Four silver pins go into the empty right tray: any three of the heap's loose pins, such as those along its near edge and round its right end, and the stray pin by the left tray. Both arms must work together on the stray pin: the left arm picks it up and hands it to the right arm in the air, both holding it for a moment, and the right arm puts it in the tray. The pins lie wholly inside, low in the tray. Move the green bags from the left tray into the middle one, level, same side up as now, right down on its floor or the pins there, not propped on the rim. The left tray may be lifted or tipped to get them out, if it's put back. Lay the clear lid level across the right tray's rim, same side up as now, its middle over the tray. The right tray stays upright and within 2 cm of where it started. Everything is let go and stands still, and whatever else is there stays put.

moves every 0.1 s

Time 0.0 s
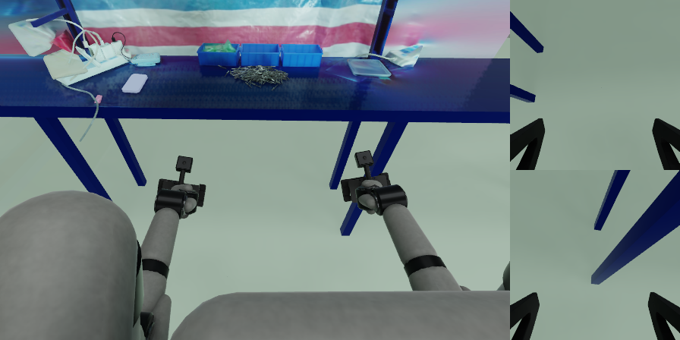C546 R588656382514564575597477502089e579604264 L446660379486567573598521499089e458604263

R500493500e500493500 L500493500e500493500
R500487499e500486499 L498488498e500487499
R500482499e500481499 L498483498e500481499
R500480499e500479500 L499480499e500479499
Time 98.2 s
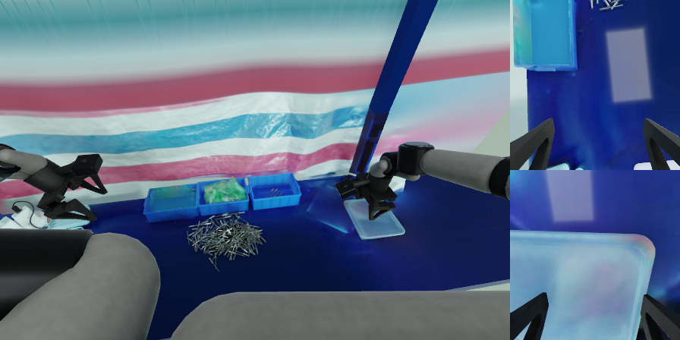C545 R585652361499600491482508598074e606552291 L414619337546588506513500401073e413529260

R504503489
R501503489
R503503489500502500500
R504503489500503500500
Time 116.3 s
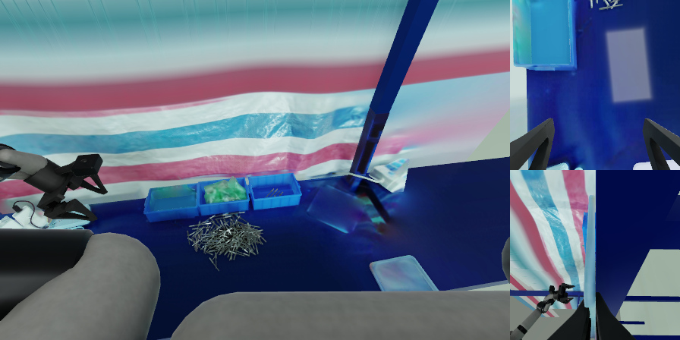C545 R603653296440499580500600501003e624562249 L414619337546588506513500401073e413529260

hold
hold
R500484500
R500468500
R501460503
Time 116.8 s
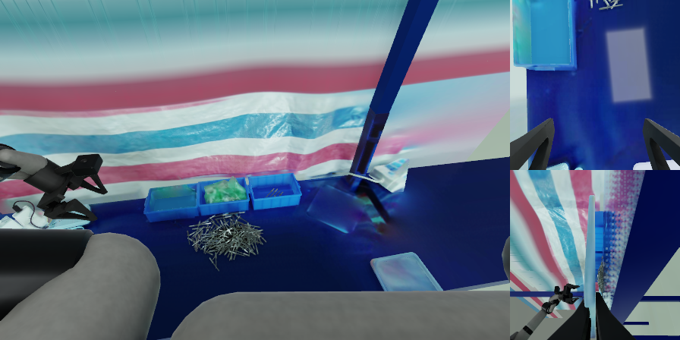C545 R602645296440499580499600501003e626555250 L414619337546588506513500401073e413529260

R502459506
R490471513
R481484520500501499497
R477488523500502500498
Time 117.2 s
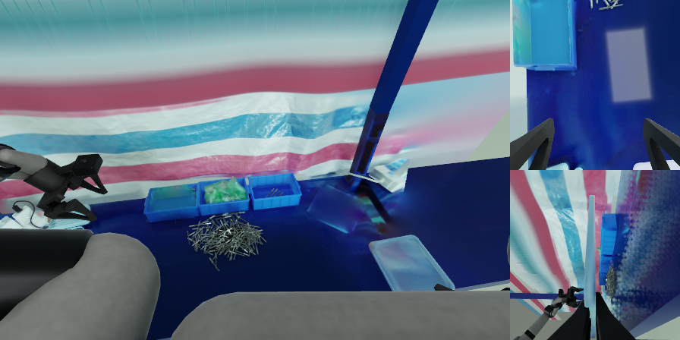C545 R596635302441499580500600501003e627544253 L414619337546588506513500401073e413529260

R474493521500502500497
R476498522500503499497
R474500524
R480500516
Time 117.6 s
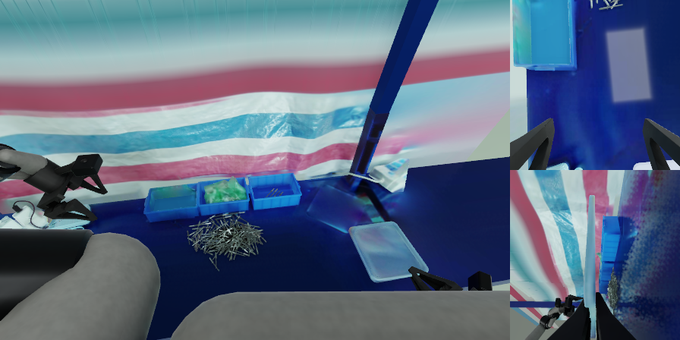C545 R587634310443500582501600500004e627544253 L414619337546588506513500401073e413529260

R481499517500501501497
R477500521499502500497
R470497526500503501497
R479498517
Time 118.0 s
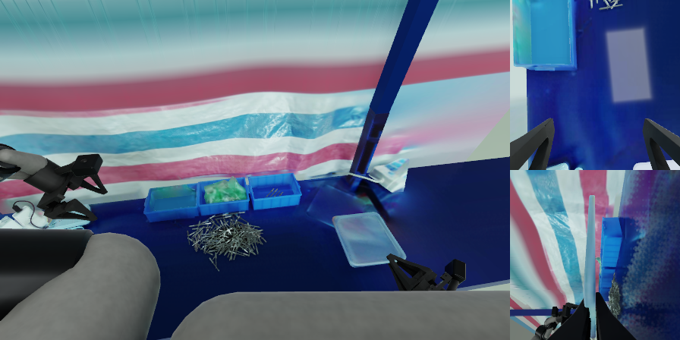C545 R577633317446501584501600499004e627547253 L414619337546588506513500401073e413529260

R481499517
R478501521500502500497
R470497527
R478496519501501501497
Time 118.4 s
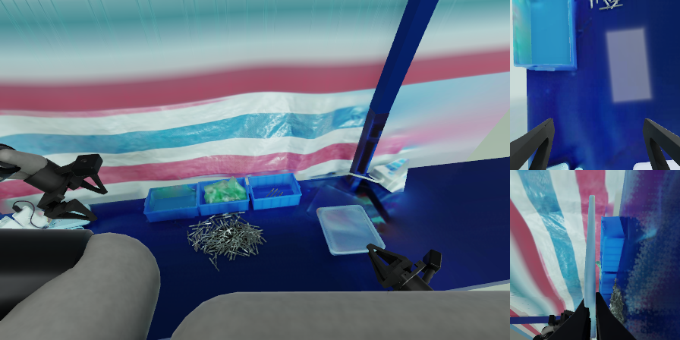C545 R569634324448502585501600497004e626552254 L414619337546588506513500401073e413529260

R481497519501501500497
R477499522500502500497
R469497527501502501497
R479495519e496520496
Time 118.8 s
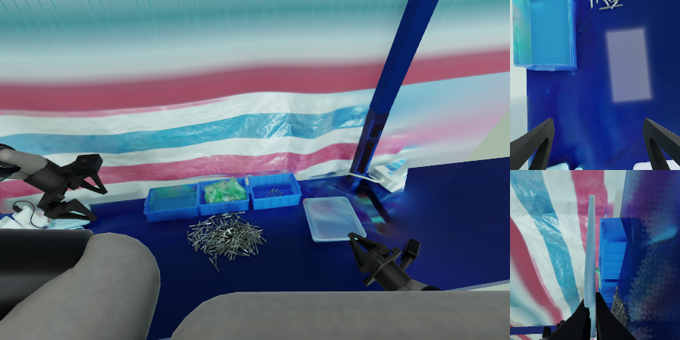C545 R560634332451503587501600497004e624559255 L414619337546588506513500401073e413529260

R480496518502501500497e496522495
R476503516
R468504518498502501497
R479499514
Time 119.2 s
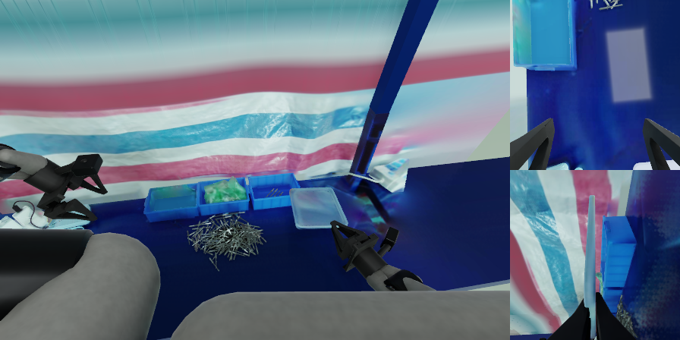C545 R551634339453504588501600496004e621568255 L414619337546588506513500401073e413529260

R481498517
R478500522501501499497e485530498
R470497526501502501497e480537498
R478497514
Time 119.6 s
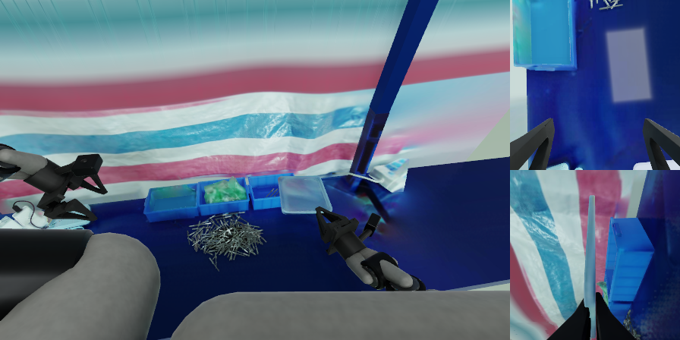C545 R542632348455503589501600497004e615577255 L414619337546588506513500401073e413529260

R478502511500501501497
R478504519499502499497
R470498524500502500497
R478493518e481521502
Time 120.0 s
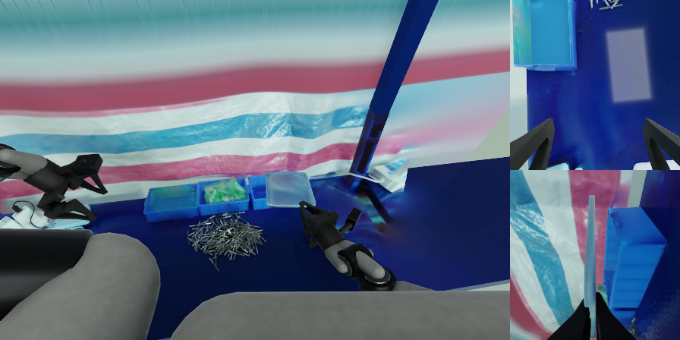C545 R533633354457505590502600495004e608585258 L414619337546588506513500401073e413529260

R484500515501501500497e481520500
R484507513
R481506512500501501497
R484501511
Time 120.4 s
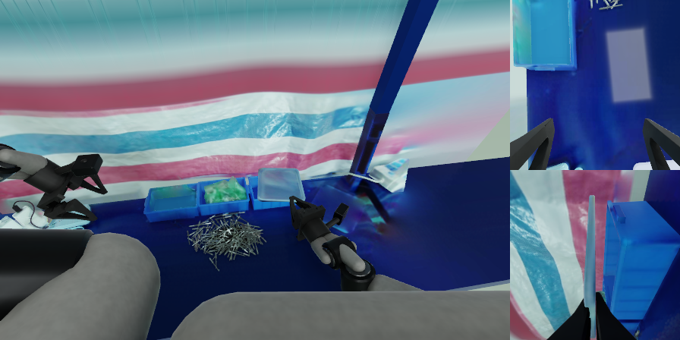C545 R528635359459506591501600494004e601591259 L414619337546588506513500401073e413529260

R488499511
R491500507501500499497
R494503504
R496507502
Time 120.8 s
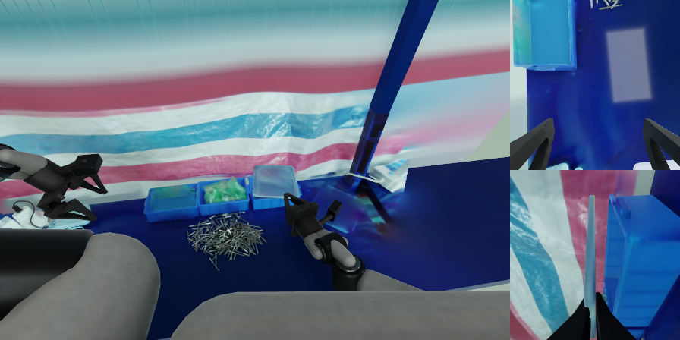C545 R525636361460506591501600494004e598593261 L414619337546588506513500401073e413529260

R498508501
R497506502
R497505502
R497504501
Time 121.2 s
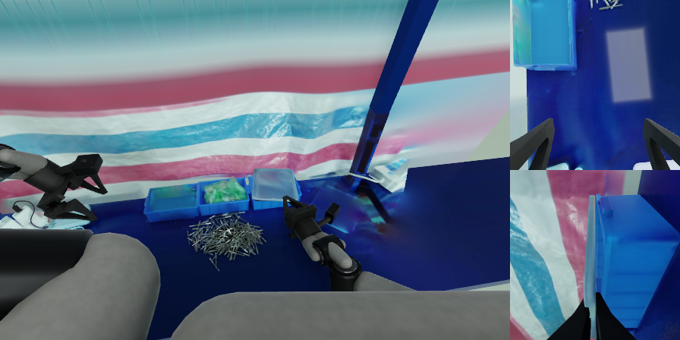C545 R524639362460506591502600494004e597594261 L414619337546588506513500401073e413529260

R498502501
R499502500
hold
hold
